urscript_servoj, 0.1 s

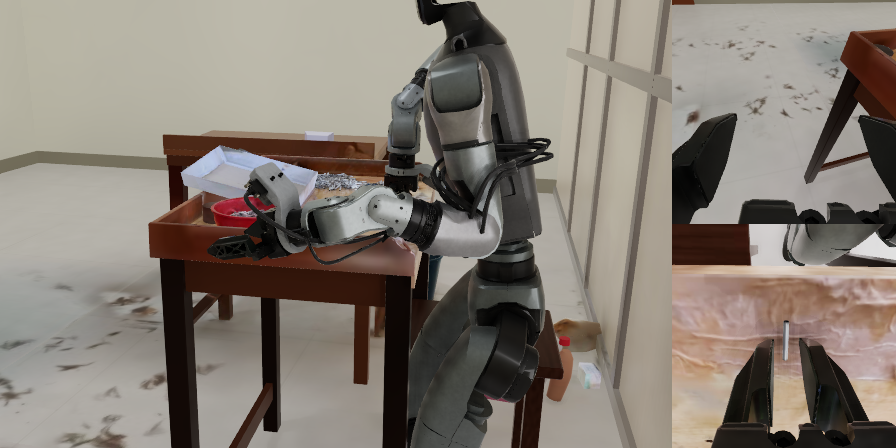R joints -40 -89 66 -34 -56 -31 45, 118 -205 12, -1 0 -100, -5 100 0, 15. L joints -3 7 31 -31 -1 37 -44, 287 214 84, 92 -24 -30, -24 -97 4, 82. Camera -68 1071 367, 23 -93 -27, -97 -24 1
servoj([-0.7046, -1.5597, 1.1544, -0.5978, -0.9770, -0.5463, 0.7918]) # right
rq_move(207) # right
servoj([-0.0539, 0.1155, 0.5365, -0.5354, -0.0196, 0.6373, -0.7617]) # left
rq_move(0) # left

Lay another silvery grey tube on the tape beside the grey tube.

servoj([-0.7086, -1.5828, 1.1485, -0.6171, -0.9658, -0.5464, 0.7941]) # right
rq_move(201) # right
